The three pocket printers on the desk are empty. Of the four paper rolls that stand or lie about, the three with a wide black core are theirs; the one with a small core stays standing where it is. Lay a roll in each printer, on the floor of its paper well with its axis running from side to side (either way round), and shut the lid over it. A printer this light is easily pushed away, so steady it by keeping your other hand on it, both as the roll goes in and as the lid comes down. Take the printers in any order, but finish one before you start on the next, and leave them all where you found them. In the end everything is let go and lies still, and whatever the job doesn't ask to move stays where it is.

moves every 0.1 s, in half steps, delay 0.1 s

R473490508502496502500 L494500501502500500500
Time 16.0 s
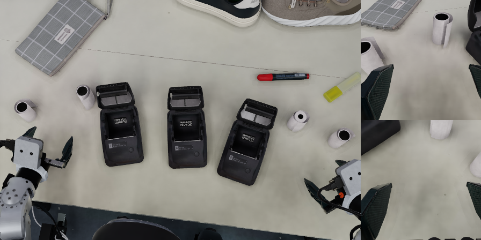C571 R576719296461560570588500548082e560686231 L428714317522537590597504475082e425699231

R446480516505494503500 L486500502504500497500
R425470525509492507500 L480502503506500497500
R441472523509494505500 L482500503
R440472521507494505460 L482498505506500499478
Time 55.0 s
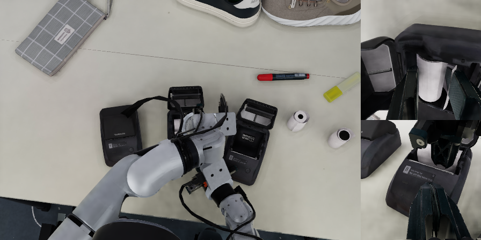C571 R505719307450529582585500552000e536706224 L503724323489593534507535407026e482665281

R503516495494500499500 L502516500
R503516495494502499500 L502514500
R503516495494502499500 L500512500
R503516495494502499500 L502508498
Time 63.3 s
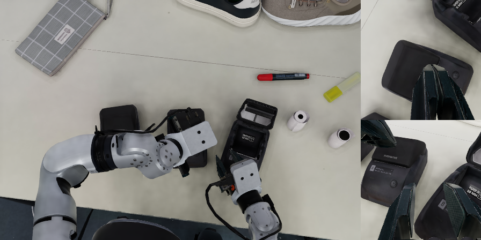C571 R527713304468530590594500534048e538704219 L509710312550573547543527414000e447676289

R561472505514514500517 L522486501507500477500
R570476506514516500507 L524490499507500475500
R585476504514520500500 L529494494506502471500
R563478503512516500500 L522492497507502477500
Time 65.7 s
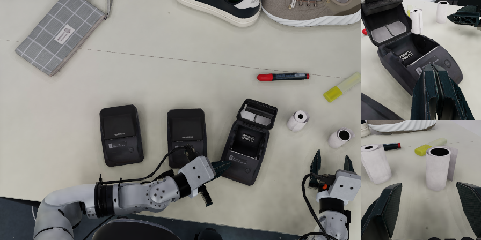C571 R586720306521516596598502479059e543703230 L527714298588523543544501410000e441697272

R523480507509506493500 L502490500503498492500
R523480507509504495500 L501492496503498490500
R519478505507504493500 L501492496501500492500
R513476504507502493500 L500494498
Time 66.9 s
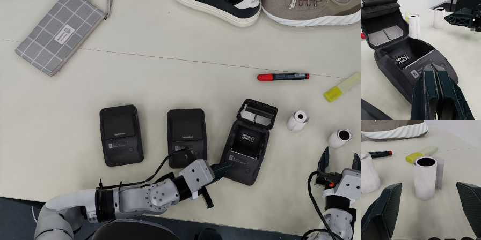C571 R589718307524512596597500476059e544703232 L527713297589518543544500410000e441699271

hold
hold
hold
R503508518 L510516503
R505512532 L517528506
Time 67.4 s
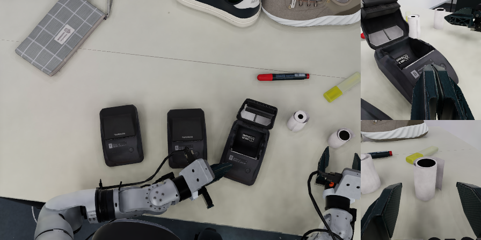C571 R590717308524511596597501475059e544703234 L528714298588518543544499410000e443699270

R505514534 L517530506
R504516526 L508530503
R503514524 L504526499
R503512524 L502524500
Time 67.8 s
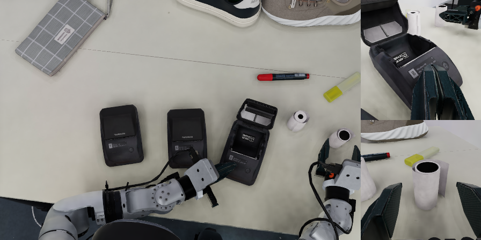C571 R591719313525511596597501475059e546702239 L530718299588518544545499410000e445700269

R500510516 L502518498
R500510514 L501516496
R498508516 L499518496
R498506516 L499516496
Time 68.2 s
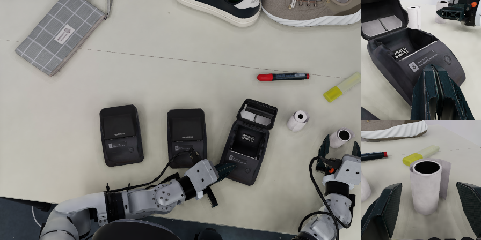C571 R592721315525512596597501474059e546700242 L530720299588517544545499411000e446701269

R498506512 L499520496
R497504510 L497526496
R495500509498496498460 L497524496
R495500505498496498460 L495524495499500508500
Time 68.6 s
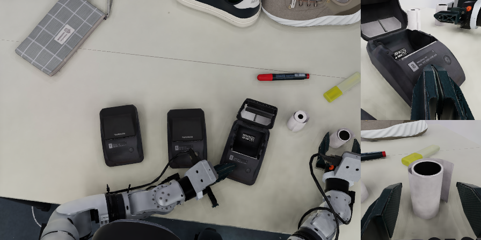C571 R592722316525512596597501474046e547699244 L530720299589514544544499410000e446701268

R495498505500496498460 L495524495497500508500
R497500505500498498473 L495524495497500508500
R497500505500498498474 L495524495497500508500
R497500505500498498475 L495524495497500508500
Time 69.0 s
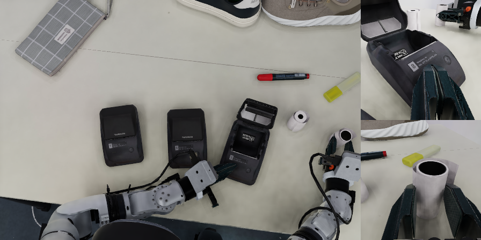C571 R592721317524512596597500475026e547699245 L530720299589514544545499410000e446701268

R496500503500498500475 L497522494497500508500
L495520497497500507500
L495518497497500507500
L497518496497502507500
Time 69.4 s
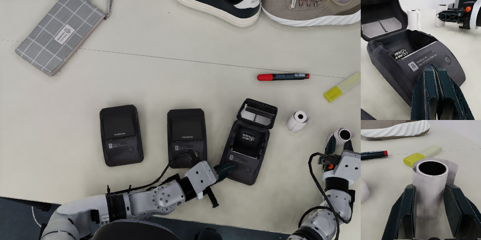C571 R591721317524512596597500476026e547699244 L530720299588514545545500411000e446701268

L497518496497502507500
L495518497497500507500
L497516496497502507500
L497516496497502507500
L495518497497500507500
L495518497499502506500
L495518497499502506500
L495518497497500507500
L497516496497502507500
L497518496497500507500
L495518497497500507500
R500474498 L495518497497500507500
R499448494 L495518497497502507500
R485446496491492491490 L495518497497502507500
R472458502480482485490 L495518497497502507500
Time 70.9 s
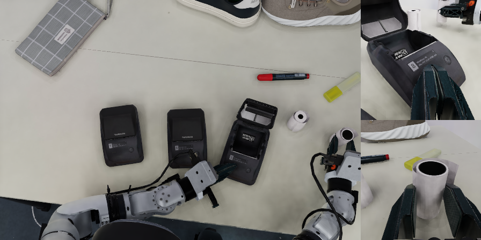C571 R590715316521515597598497480026e548699240 L530720299588514545545500411000e446701268

R464470501471476478490 L497518496497502507500
R462476499468474476490 L497518496497502507500
R455480496468474476490 L495518497499502506500
R457480494468476476490 L497516496499502506500
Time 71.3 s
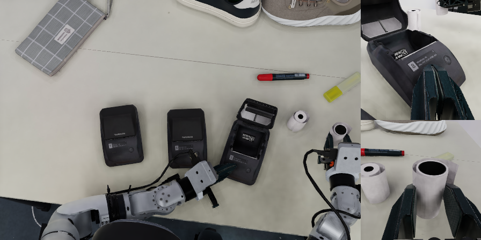C571 R582711316508530595598482498026e552697235 L530720299589514544545499411000e446701268

R454480490468476476490 L497516496499502506500
R456480488468476476490 L497516496497500507500
R456482486468476476490 L497516496497502507500
R455482484470478476490 L497518496497502507500
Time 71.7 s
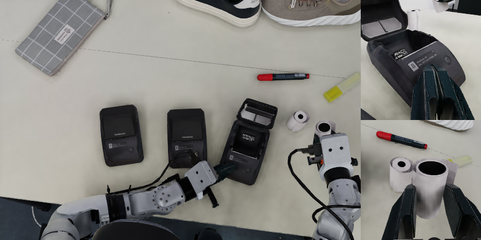C571 R573707314497548588593470519026e557691233 L530720299589514544545499411000e446701268

R455484482470478476490 L495518497497500507500
R455484482470480476490 L495518497497500507500
R457486482470480474490 L497516496497502507500
R455486484470480474490 L495518497497500507500
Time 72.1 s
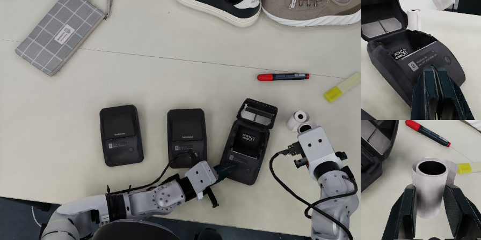C571 R563705312492564577583462540026e561684235 L530720299589514544545499411000e446701268

R457492484470478476490 L495518497497500507500
R457496484470480476490 L495518497497500507500
R456504486470480476490 L495518497497500507500
R454510488470480476490 L495518497497500507500
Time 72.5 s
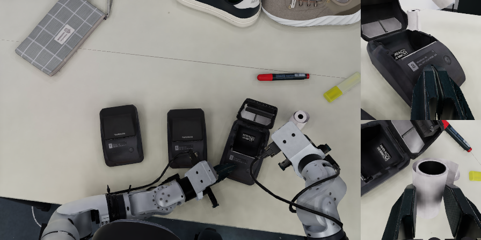C571 R554703310491576564571459558026e563677240 L530720299589514544545499411000e446701268

R457520494470480476490 L495518497497500507500
R462526499470480474490 L495518497497500507500
R467530509472482474490 L495518497497500507500
R473530512474486475490 L495518497497500507500
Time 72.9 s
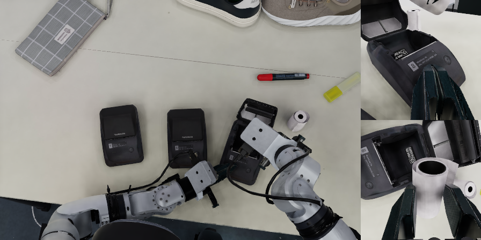C571 R544706310493587549554462575026e562671250 L530720299589514544545499411000e446701268

R482528515479490481490 L495518497497500507500
R490520516486494484490 L495518497497500507500
R495510519490496487490 L495518497497500507500
R495502521495498491490 L495518497497500507500
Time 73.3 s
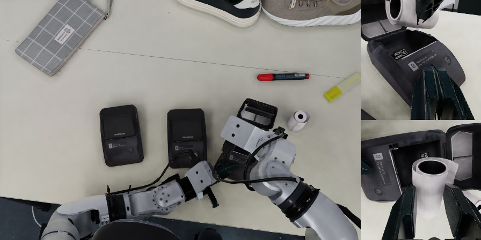C571 R539711311498593537543468584026e559669258 L530720299589514544545499411000e446701268

R497500521497498492490 L495518497497500507500
R497498521499498492490 L495518497497500507500
R495494523501498492490 L495518497497502507500
R495494523501498494490 L495518497497502507500
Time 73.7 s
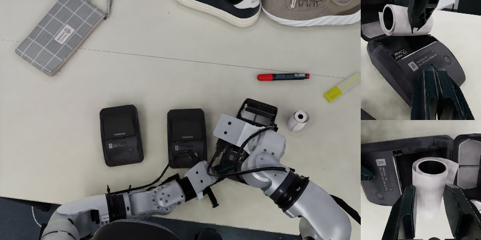C571 R537713312501595532539470587026e557668262 L530720299589514544545499411000e446701268

R497492523501500496490 L495518497497500507500
R501490520 L497518496497500507500
R503488520508502497490 L495518497497500507500
R505486518508502499490 L495518497497500507500
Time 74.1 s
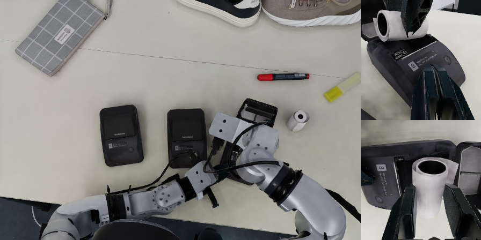C571 R536714312502596529537472589026e555668265 L530720299589514544545499411000e446701268

R503484518508502499490 L495518497497500507500
R503484518508502501490 L495518497497500507500
R503484518508504501490 L495518497497500507500
R502486516508502501490 L495518497497500507500
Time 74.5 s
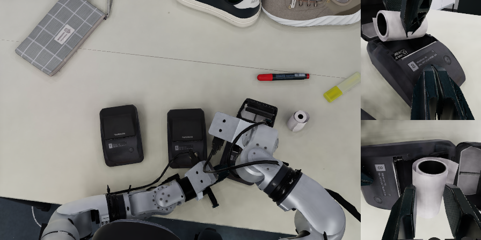C571 R536713314503595531537470588026e555667265 L530720299589514544545499411000e446701268

R503490510 L495518497497502507500
R501494506 L495518497497500507500
R501496504 L495518497497500507500
L495518497497500507500
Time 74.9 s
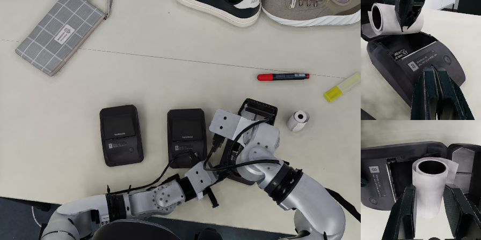C571 R536712314503595532537469587026e555667265 L530720299589514544545499411000e446701268

L495518497497500507500
L495518497497500507500
L495518497497500507500
R504508501 L495518497497500507500
R506518501504500499490 L495518497497500507500
R504522499 L495518497497502507500
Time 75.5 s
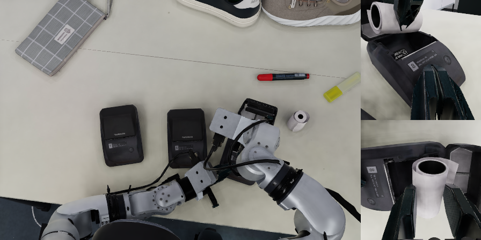C571 R537713315503594533538468587026e555668265 L530720299589514544545499411000e446701268

R500518500 L495518497497502507500
R498510500 L495518497497500507500
R504510497 L497518496497500507500
R507508495 L495518497497500507500
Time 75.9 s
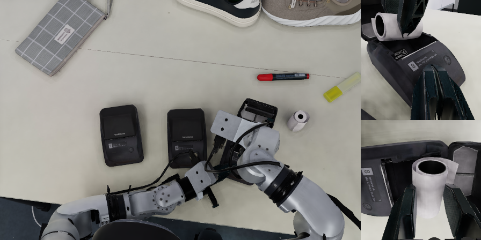C571 R538715315503594535537467587026e556670264 L530720299589514545545499411000e446701268

R509506495 L495518497497500507500
R506508497497500494490 L495518497497500507500
R502512498497500490490 L495518497497502507500
R503516495494502489490 L495518497497500507500
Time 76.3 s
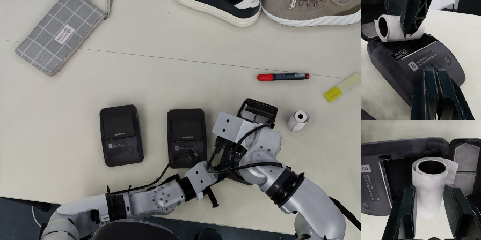C571 R538716315505594535536466587026e555670264 L530720299589514545545499411000e446701268

R501518494492502489490 L495518497497500507500
R501516496492500487490 L495518497497500507500
R501518494492500487490 L495518497497502507500
R503518493494500487490 L495518497497500507500
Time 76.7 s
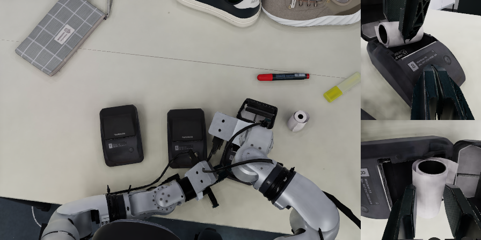C571 R538718315511594532534466588026e553670266 L530720299589514545545499411000e446701268

R501518494494502487490 L495518497497500507500
R501518496494502487490 L495518497497500507500
R501522496492502487490 L495518497497500507500
R501524496495502491490 L495518497497502507500
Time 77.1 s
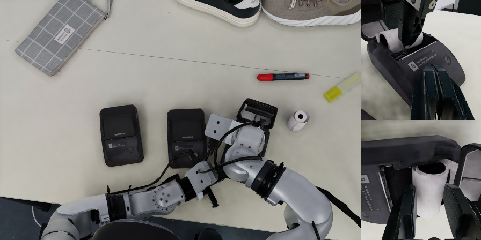C571 R538721315519594530532466588026e551671269 L530720299589514545545499411000e446701268

R501522496495500495490 L495518497497502507500
R501516496 L495518497497502507500
R499518496 L497518496497500507500
R497520496 L497518496497502507500
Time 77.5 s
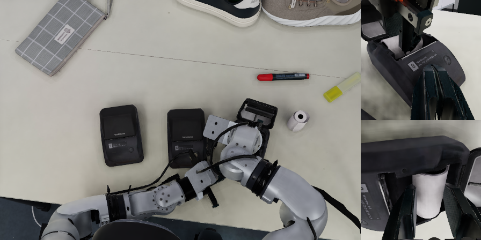C571 R538723315520594529531466589026e550672269 L530720299589514545545499411000e446701268

R499518496 L495518497497502508500
R500514498 L497518496497502507500
R500514498 L495518497499502506500
R498512498 L495518497499500506500
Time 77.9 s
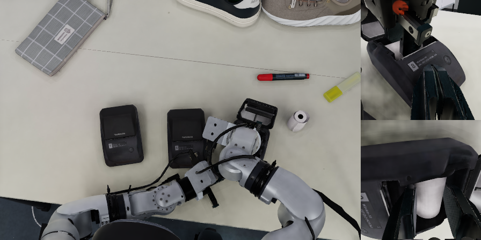C571 R538725315520594529531466589025e549673269 L530720299589514544545499411000e446701268

R497508496 L497516496499502506500
R499504496 L497516496497502507500
R499504496 L497516496497502507500
R499504496 L497516496497500507500
R499504496 L495518497497500507500
R497504496 L495518497497500507500
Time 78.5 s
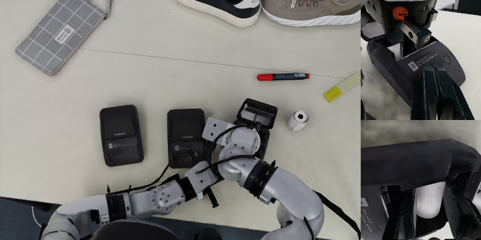C571 R538725315520594529531466589025e549674269 L530720299589513544545499411000e446701268

L495518497497500507500
L495518497497500507500
L495518497497500507500
L495518497497500507500
L495518497497500507500
L495518497497500507500
R500502498498500502514 L495518497497500507500
R500500498500500502511 L495518497497500507500
R500500498498500502509 L495518497497502507500
R499500496498500500505 L495518497497502507500
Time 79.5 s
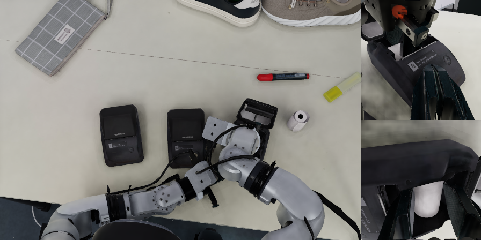C571 R538725316520593530531465588030e549674269 L530720299589513544545499411000e446701268

R499494496498502500505 L495518497497500507500
R502488498498502500505 L497518496497500507500
R499458496498500500505 L495518497497500508500
R499432494 L496518499497500508500
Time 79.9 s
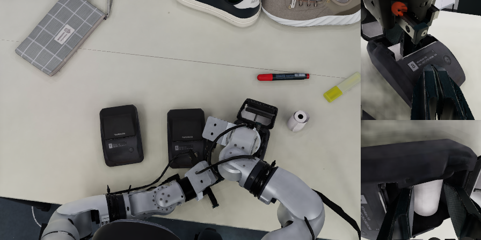C571 R538723315520594528531466589033e550671269 L530720299588514545545499411000e446702268

R500410498507496505500 L495518497497502507500
R503404504514494510500 L495518497499502506500
R507398521521490517465 L495518497499502506500
R510392539527486520465 L495518497497502507500
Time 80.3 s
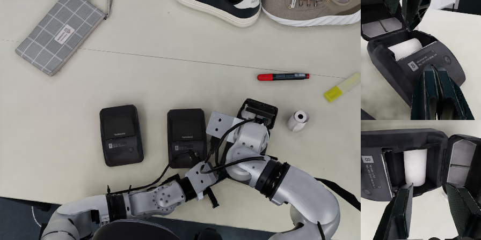C571 R539708315515593533530464588021e553664267 L530720299588514545545500411000e446702268

R517416560527484522479 L497516496497502507500
R521440576529484520500 L497516496497502507500
R521460574525486517500 L495518497499502506500
R527478577529488518500 L495518497499502506500
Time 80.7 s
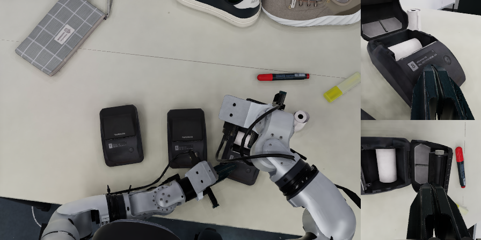C571 R542699324501589545527456586000e556662264 L530720299588514545545500411000e446702268

R527496579529486520500 L497518496497502507500
R521498562525490517500 L497516496497502507500
R515504546527490516500 L497516496497502507500
R513518536527488518500 L495516497499502506500
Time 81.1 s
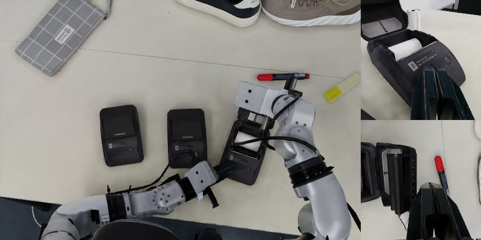C571 R546703334488582556526448582000e557667263 L530720299589514545545499411000e446702268

R505524523525488517500 L495518497499500506500
R502512514524492513500 L495518497497502507500
R493502491515496508500 L495518497497502507500
R488500473505498505500 L497516496497502507500
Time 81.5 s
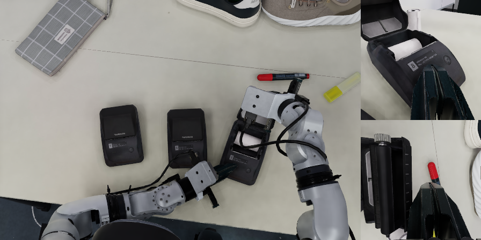C571 R547705336481573566526439575000e558671259 L530720299589514544545500411000e446702268

R484498456499502506500 L497516496497502507500
R478500445495506511500 L495518497497500507500
R475490441498514516500 L495518497499500506500
R475470449507520519500 L496518499499500508500
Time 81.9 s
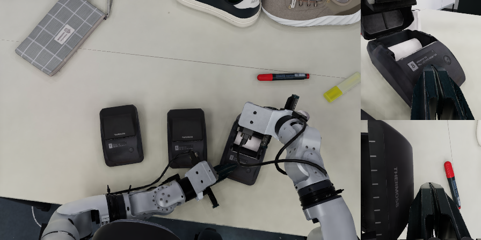C571 R543708325479575562533445577000e562671252 L530720299589514545545500411000e446702268

R474480445507524521500 L496518499497500507500
R476488447507524521500 L495518497497502507500
R484486470508518515500 L495518497497500507500
R489488479508516513500 L495518497497502507500
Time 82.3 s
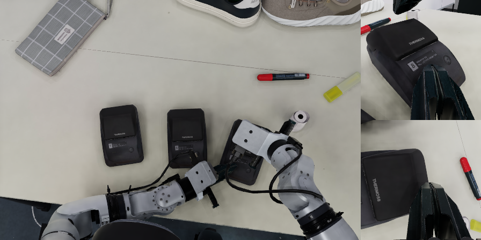C571 R539710315478574564547450573000e564672245 L530720299589514545545500411000e446702268

R493496481506516511500 L496518499497500507500
R493504477504516512500 L495518497497500507500
R497494490505510507500 L496518499497502507500
R497496496505512507500 L495518497497502507500
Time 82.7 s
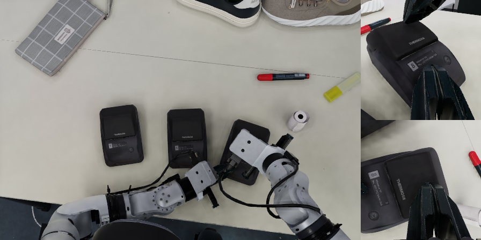C571 R537712311478572566556454569000e564674241 L530720299589514545545500411000e446702268

R499500496505512507500 L495518497497500507500
R501506494503514508500 L495516497499502506500
R501502496505512507500 L496518499499502506500
R502498500503508506500 L495518497497500507500
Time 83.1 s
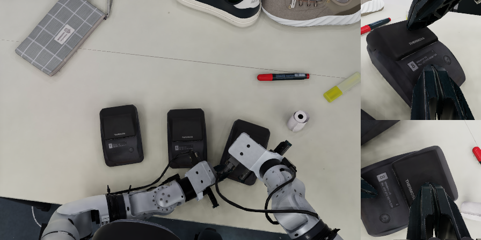C571 R537713310479570568563456564000e564676240 L530720299589513544545499411000e446702268

R504504499 L497516496497502507500
R504510497 L495516497497500507500
R504514497 L496518499497500508500
R505514495 L496518499497500508500
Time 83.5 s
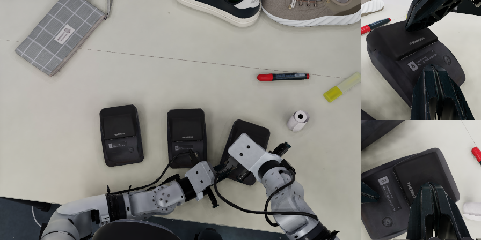C571 R536713310478568570563456563000e564677239 L530720299589514545545500411000e446702268

R509514495 L496518499497500507500
R509514493496504499500 L495518497499502506500
R509514493496504499500 L496518499499502506500
R509514493496504499500 L495516497497502507500
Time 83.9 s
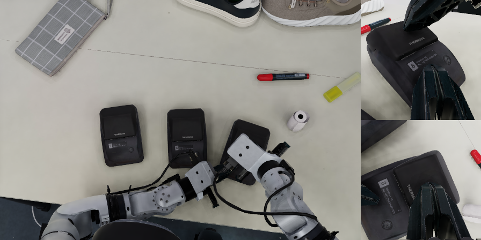C571 R536713311478567571563455563000e564677239 L530720299589513544545500411000e446702268

R509514493495504497500 L495516497497502507500
R509514493493504497500 L497516496497500507500
R511514492493504497500 L497516496499500506500
R511514492494504499500 L496518499497500508500
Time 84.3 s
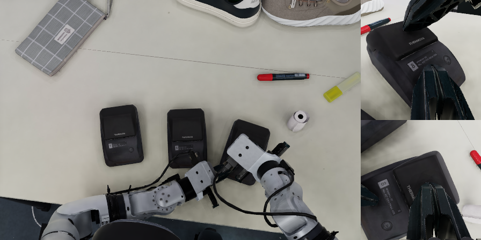C571 R536713311478567571563455563000e564677239 L530720299589513544545500411000e446702268

R509514493494504499500 L496518499497500507500
R509514493494504499500 L495518497497502507500
R511514492494504499500 L496518499497500507500
R509514493494504499500 L495516497497502507500
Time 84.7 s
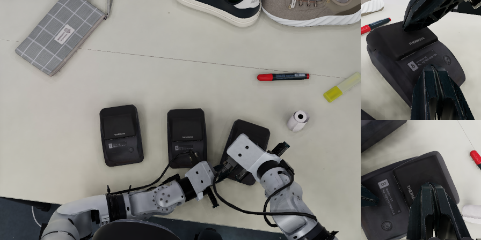C571 R536713311478567570563455563000e564676239 L530720299589514544545500411000e445701268

R511492492494504499500 L495496497497502507500
R511470492494504499500 L497474496499502506500
R536444487496504499540 L473448496497500505540
R551422491504502497540 L450422501500498498540
R555434492506502499540 L449418499503500490540
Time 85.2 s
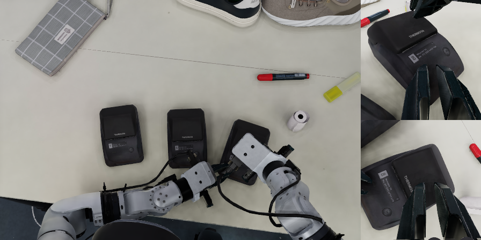C571 R541708307480572567564458564030e565672237 L524718298587523544545502411029e441699269

R540450500508500501530 L467434497502502488530
R533466501508500501517 L478454499502500488517
R529470504508500499506 L480464501501500490507
R525474505506500497500 L484466502501500490500
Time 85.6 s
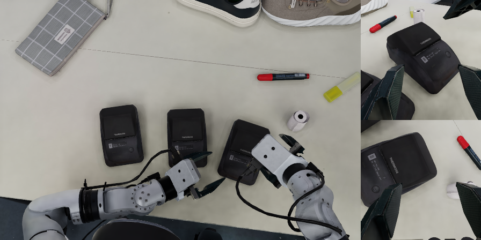C571 R547703306479571567565458564059e566667232 L518712297587522544544501410059e433696270

R523476505506500497500 L488466502503500490500
R523480503506500497500 L488468502503500490500
R523482503506500497500 L488468502503500492500
R523478503506500497500 L488468504503500492500
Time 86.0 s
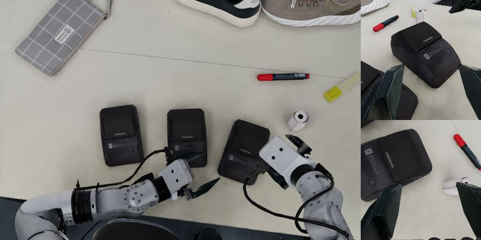C571 R550702305478570568564459564059e566666230 L515711297587522543544501410059e430695269

R517482504505502495500 L492470503503500490500
R511484507505502495500 L497474505503500492500
R507486507 L503474504503500490500
R507488505 L503474506503500492500e501504496
